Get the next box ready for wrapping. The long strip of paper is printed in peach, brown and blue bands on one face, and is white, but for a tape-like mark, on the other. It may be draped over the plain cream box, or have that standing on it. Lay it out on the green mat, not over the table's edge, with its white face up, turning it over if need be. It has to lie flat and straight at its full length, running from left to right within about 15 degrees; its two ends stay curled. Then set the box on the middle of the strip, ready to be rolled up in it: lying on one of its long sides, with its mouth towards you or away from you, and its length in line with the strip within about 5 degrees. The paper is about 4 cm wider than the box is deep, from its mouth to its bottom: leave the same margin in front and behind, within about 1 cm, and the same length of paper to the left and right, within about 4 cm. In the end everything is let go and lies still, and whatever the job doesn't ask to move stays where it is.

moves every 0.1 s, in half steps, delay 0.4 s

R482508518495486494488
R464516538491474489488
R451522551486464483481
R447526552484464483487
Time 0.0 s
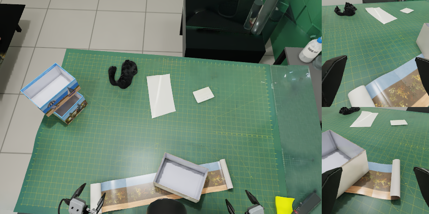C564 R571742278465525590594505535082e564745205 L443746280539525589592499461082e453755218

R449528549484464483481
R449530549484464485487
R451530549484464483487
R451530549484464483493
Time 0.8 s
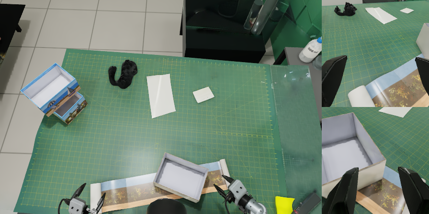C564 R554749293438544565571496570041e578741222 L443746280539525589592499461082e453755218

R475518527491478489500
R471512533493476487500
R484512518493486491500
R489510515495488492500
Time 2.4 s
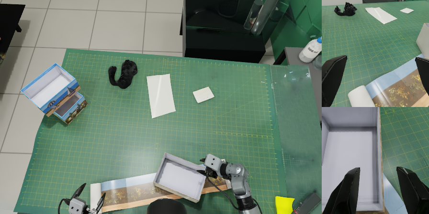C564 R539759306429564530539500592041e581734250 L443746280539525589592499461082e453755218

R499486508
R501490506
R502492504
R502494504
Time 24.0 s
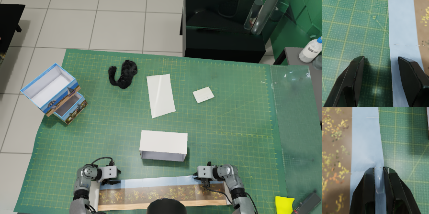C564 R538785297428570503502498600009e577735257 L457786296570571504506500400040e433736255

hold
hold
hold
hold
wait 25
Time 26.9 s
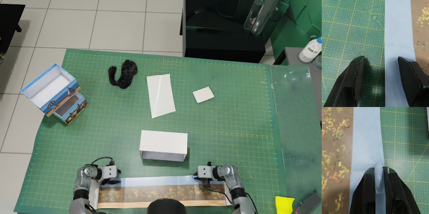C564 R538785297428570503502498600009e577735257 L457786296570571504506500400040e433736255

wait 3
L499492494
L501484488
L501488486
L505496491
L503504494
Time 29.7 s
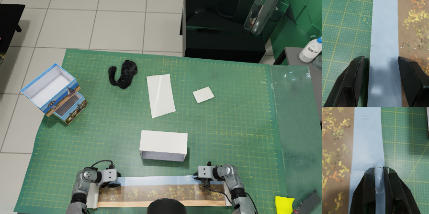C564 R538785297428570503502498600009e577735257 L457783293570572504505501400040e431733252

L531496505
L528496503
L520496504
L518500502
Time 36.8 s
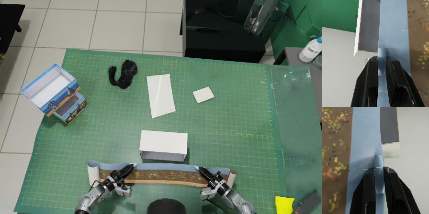C564 R540761305432514572503402522009e585733231 L474761307572515568502597477009e430735236

R503496494546500497491e476536496 L498492496546500501491
R504498496546500497491 L497496494544500502491
R503500494546500495491 L498500496544500500491
R501504492544500496491 L500502496544500500491
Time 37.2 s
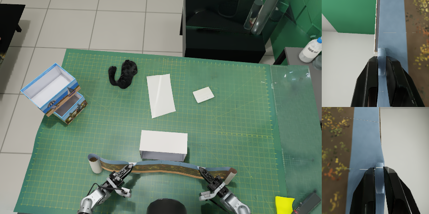C564 R540757305432494573502400494009e582738229 L474758308572494569502600506009e433741235

R499508490544500496491 L499506494544500500491
R499510490544500496491 L499506492544500502491
R499510492528500497491 L497506494528500501491
R499512492510500497491 L498506496512500503491
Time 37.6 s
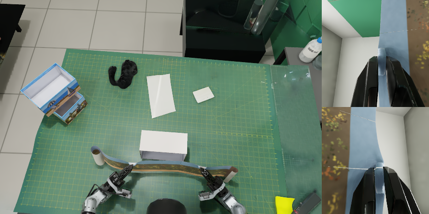C564 R541755305432474569501406465009e578743231 L474756308573475564504594533009e436746236

R499508492 L498504496
R497506494
R497506494
R498504496
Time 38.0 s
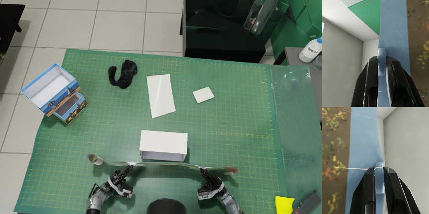C564 R541756306432462563500414448009e575747234 L474757308573464558504587549009e439749239

R498504496
hold
hold
hold
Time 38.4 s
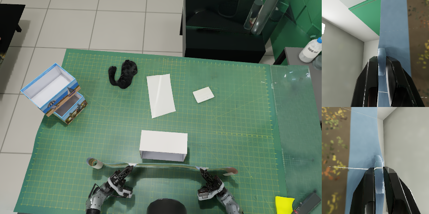C564 R540756305432462563500414448009e575747233 L474757308573463558504586550009e439749239

hold
hold
hold
hold
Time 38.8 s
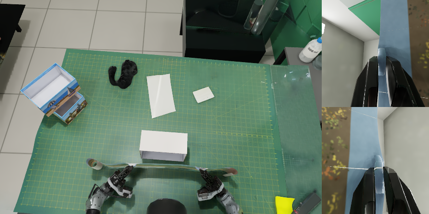C564 R540756305432462563500414449009e575747233 L474757308573464558503587550009e439749238

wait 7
R501508492498500500491 L499506492498500498491
R500516484494500501491 L500516482494500499491
R500522476492500501491 L500520476492500499491
R500524476490500499491 L500522476490498501491
R500516484494500499491 L499514486494498501491
R502512482490502499491 L499512486492498501491
R502516476486502499491 L498514482488498501491
R503518470482500502491 L499516474482498502491
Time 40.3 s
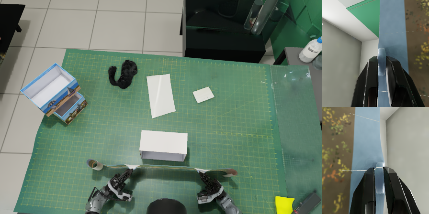C564 R540760301432465564500412452009e575747230 L474760304573466559504589546009e439749235

R505516473480502502491 L499516472482500502491
R506514479482502502491 L500512480486500499491
R504518480480502502491 L500514480484500500491
R504522478476502502491 L500518478480500500491
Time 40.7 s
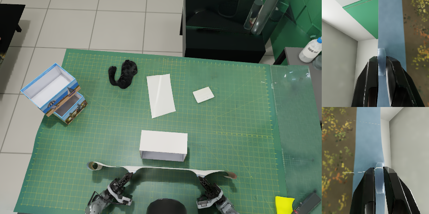C564 R539761297431468565500410455009e575746227 L473762301573469561503591542009e438748232

R505526473472502501491 L499524472474500503491
R506526475474502501491 L500522476476500502491
R506526477472502501491 L498524476474498501491
R506530477466504501491 L498524476472498501491
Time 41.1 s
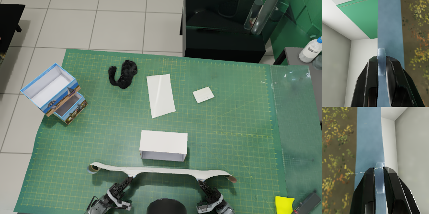C564 R539762293431472567501407463009e576744223 L473763296573474563504594534009e437746228

R502522476470502503491 L498520476472498501491
R502516482472502503491 L498518480472500501491
R502516482472500503491 L498520482472500501491
R502516482472500503491 L498520482472500501491
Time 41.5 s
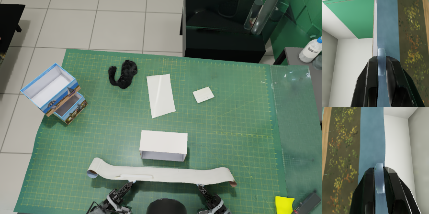C564 R539768288431484571500402479009e577741219 L473768291573485566502598520009e436743224

R501508490482502504491 L499514488480498500491
R501508490480502504491 L499512490480498500491
R501510490478502504491 L499514490478496500491
R501512488474504505491 L499518488474496501491
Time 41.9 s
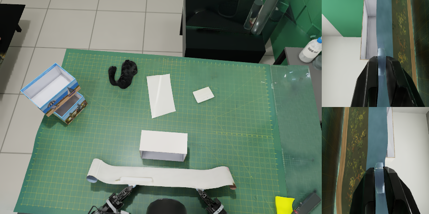C564 R539771284432497573500400496009e579738216 L473771287574497568501600503009e435740221

R501508492480504504491 L499512492480496500491
R501508492482504502491 L497512492482496500491
R501510492482504502491 L497514492482496502491
R503510492480504502491 L497514492480494502491
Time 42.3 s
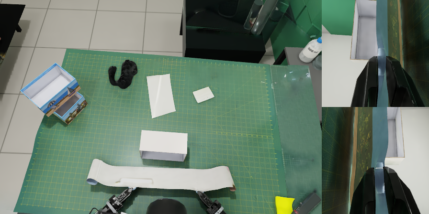C564 R539774282432507573501400510009e579736214 L473774284573507568500599489009e434737220

R503510492480504502491 L497514492480494502491
R501508494484504502491 L495510494484494502491
R501508494484506502491 L494512497484494502491
R504508496484506502491 L496512496482494502491
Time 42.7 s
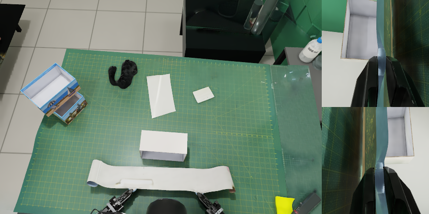C564 R539776280434514574501402520009e580734213 L473776283572515568500598478009e433735219

R506508495482506502491 L496514496480494502491
R506510495480506500491 L496514496480494502491
R506508495482504502491 L494512497484494502491
R504508498482506502491 L494512497482494502491
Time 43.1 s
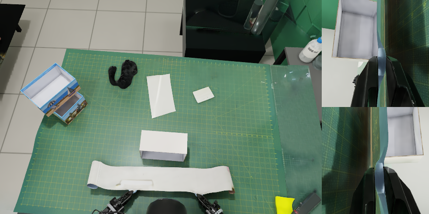C564 R539777279435521573502405530009e580733212 L473777281571522567500595469009e433734218

R504510496482506500491 L494514497480494504491
R504510496480506500491 L494514497480492504491
R506510495480504500491 L494514497480492502491
R506508497484504502491 L494512497484494502491
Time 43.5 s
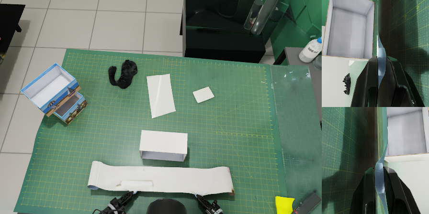C564 R539779278436529571502408539009e581731212 L473779280570530565499591459009e432732218

R506504499490504501491 L494508499490496501491
R504502500 L494506499496496502491
R506500499 L494506501
R506502499 L494506501
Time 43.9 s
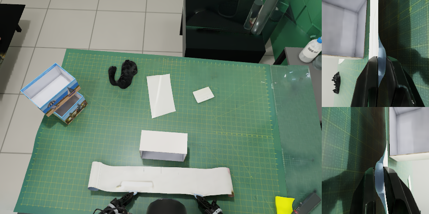C564 R539780277437537568503413549009e581730212 L473780279568537563499587450009e432731219

R506502499 L494506501
R504502500 L494506501
R504502500 L494504501
R504502500 L496504498
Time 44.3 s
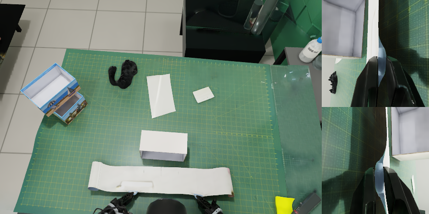C564 R539780277437538568503414550009e582730212 L473780279568538563498586449009e432731219

L496502498
hold
hold
hold
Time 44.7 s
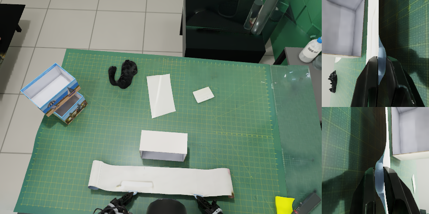C564 R539780276437538568504414551009e582730212 L473780279567539563499586449009e432731219

hold
hold
R502500502500500500532 L500500500500500500532
R502500502500500500532 L500500500500500500532
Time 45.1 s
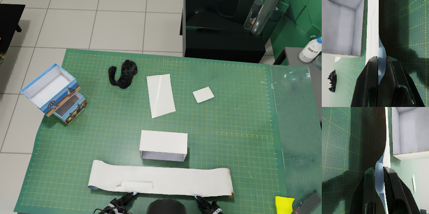C564 R539780276437538568504414551009e582730212 L473780279567539563499586449009e432731218

R494498497500498502525 L508498497500502498525
R483494494500496504506 L513496493500504496506
R487496495 L512496495
R490498497 L508498495
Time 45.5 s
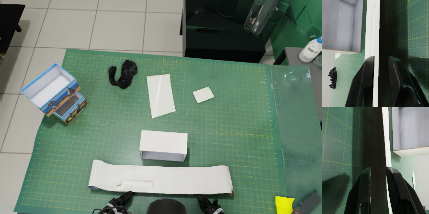C564 R542781278441539570503414551034e582730212 L470781280564541566498586449034e432731218

R494502497 L504500498
R496502496
hold
hold
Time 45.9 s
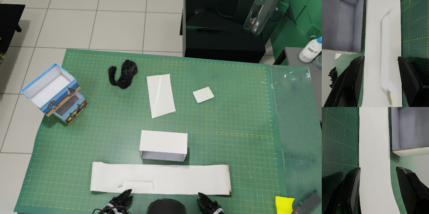C564 R540780277439538570504414550040e582730212 L472781280565539565499586449040e432731218

hold
hold
R508494495 L503492510504502500500
R515486488502500500500 L508486519508504499500
